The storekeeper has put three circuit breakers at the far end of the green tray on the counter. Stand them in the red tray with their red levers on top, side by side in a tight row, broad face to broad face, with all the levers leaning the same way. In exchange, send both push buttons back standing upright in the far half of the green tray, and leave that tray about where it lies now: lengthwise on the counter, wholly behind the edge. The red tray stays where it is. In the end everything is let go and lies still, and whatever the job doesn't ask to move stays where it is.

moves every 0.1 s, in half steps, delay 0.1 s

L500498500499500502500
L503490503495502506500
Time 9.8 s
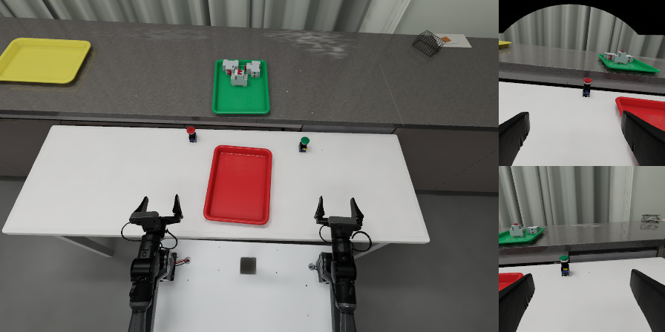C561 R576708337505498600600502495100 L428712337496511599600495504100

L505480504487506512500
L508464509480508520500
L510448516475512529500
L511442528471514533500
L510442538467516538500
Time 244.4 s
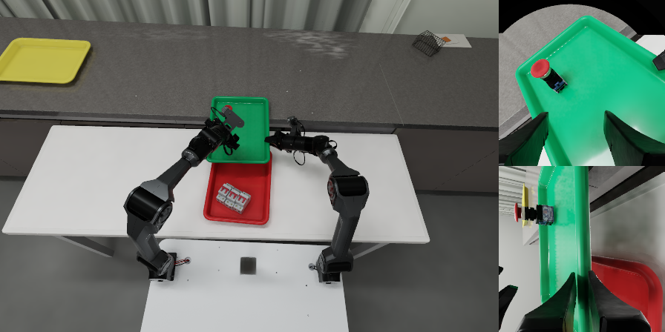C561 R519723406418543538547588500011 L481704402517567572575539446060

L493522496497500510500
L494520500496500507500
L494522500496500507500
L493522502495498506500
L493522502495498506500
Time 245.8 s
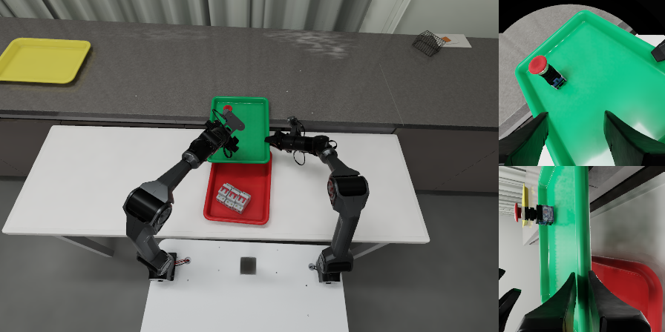C561 R519723406418543538547588500011 L481705402516568572573541445060

L499512502
L499510502
L499510502
L499512502
L499512502
L499512502
L499510502
L499510502
L499510502
L499508502
L499508502
L499508502
L499508502
L497508500
L497506500
L497504500
L497504500
L497504500
L497504500
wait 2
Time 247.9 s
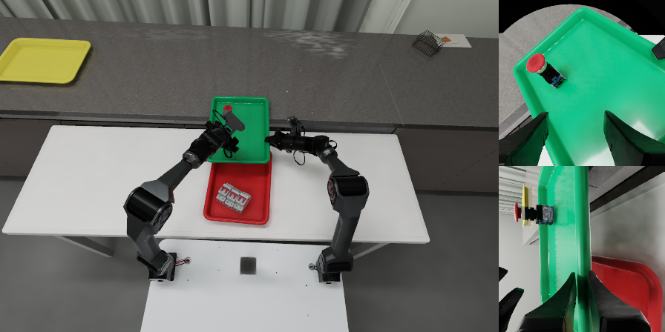C561 R519723406418543538547588500011 L481706401515568571573541445060

hold
L501502490502504507478
L503502479504508514478
L503504460506516524488
L506498447511520528500
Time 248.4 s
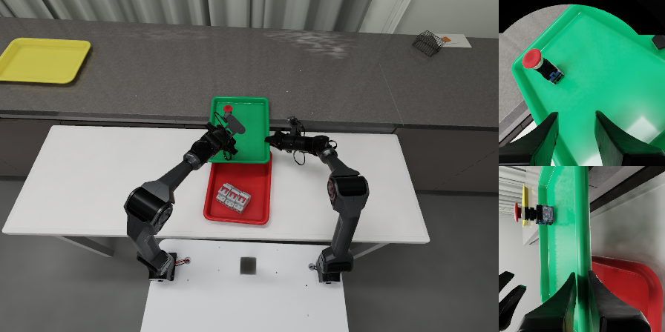C561 R519723406418543538547588500011 L480709399513570571567546442038

L507494440512524532500
L507494437514526533500
L505498439515528534500
L504504440515530534500
L504510443515530531500
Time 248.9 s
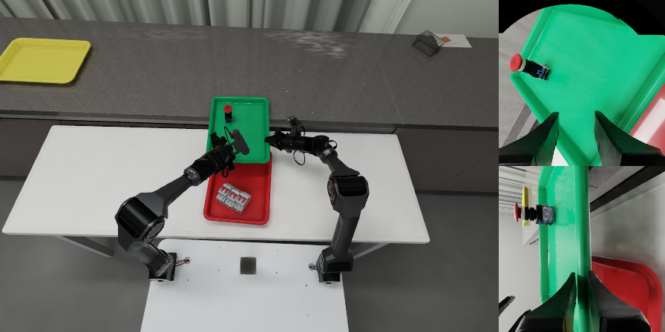C561 R519723406418543538547588500011 L481710386512567574541564435038

L503512447514526530500
L501508462510520522500
L499510470509516521500
L497510476507512516500
L495512478507510516500
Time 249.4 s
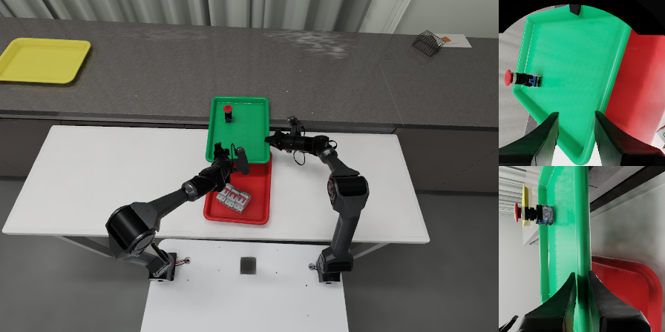C561 R519723406418543538547588500011 L482712378515563576519574435038

L494512482505508515500
L493510486505506512500
L492510488504504511500
L492510488504504511500
L491512489502504513500
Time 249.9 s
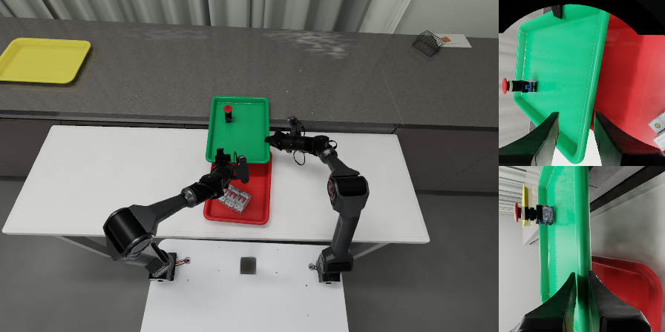C561 R519723406418543538547588500011 L482714375517562576511576436038

L489510491502502513500
L488506495502498510500
L489504498502496507500
L487502500502496507500
L486502501500494506500
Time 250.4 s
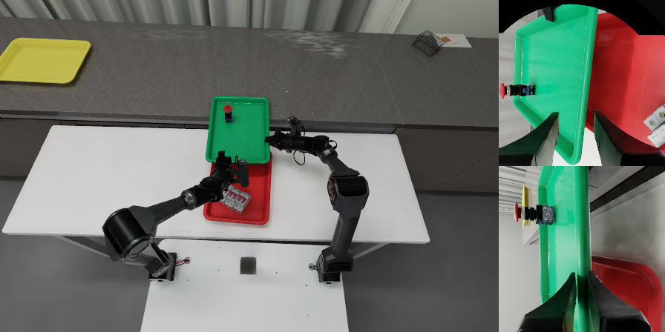C561 R519723406418543538547588500011 L483715374518562576507576436038

L486502501500494506500
L486502501500496506500
L486502501500496506500
L486502501500494506500
L486502501500494506500
L485502503500494506500
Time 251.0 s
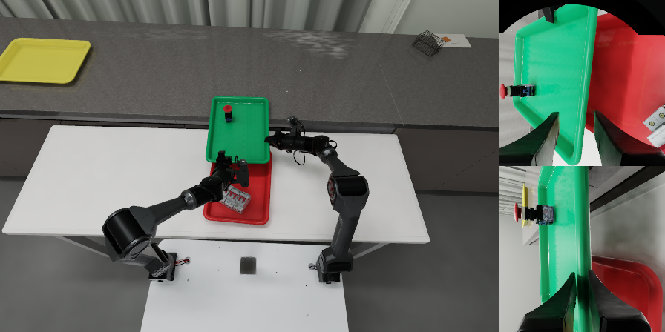C561 R519723406418543538547588500011 L483715374518562576507577436038

L485502503502494507500
L485502503502494507500
L485504503500494506500
L486504501499494507500
L484504500499494507500
L484510500502496510500
L486514498502498513500
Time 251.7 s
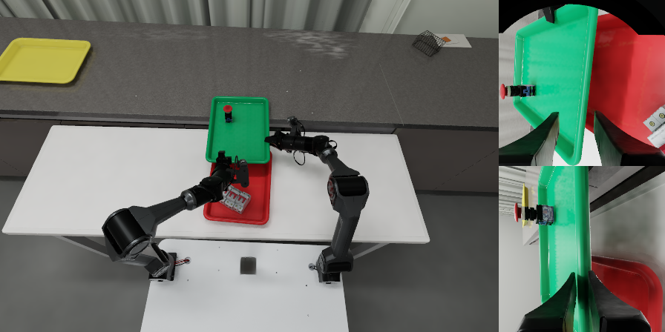C561 R519723406418543538547588500011 L483715374518562576507577436038

L486518498504500514500
L489520498503502515500
L487522500503502515500
L487520500501500514500
L486518501501498511500
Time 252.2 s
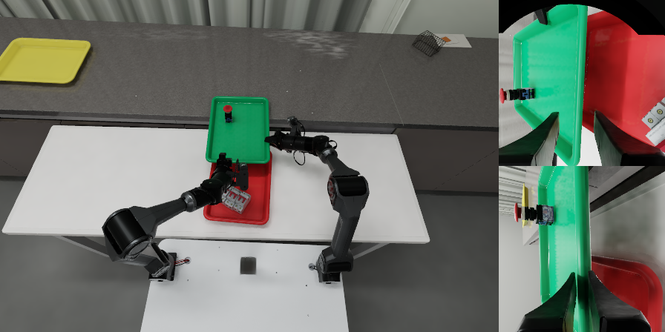C561 R519723406418543538547588500011 L483717373520561577500578438038

L486514501502496510500
L486514504501494508500
L486512504501492508500
L483512504499492510500
L483512504499492510500
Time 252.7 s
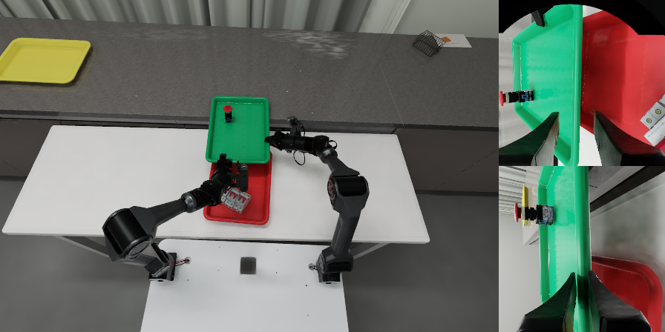C561 R519723406418543538547588500011 L483717372520561577499578438038

L483510504499494510500
L483510504501492508500
L482510506501492508500
L482510506501492508500
L483510504501492508500
L483510504501492508500
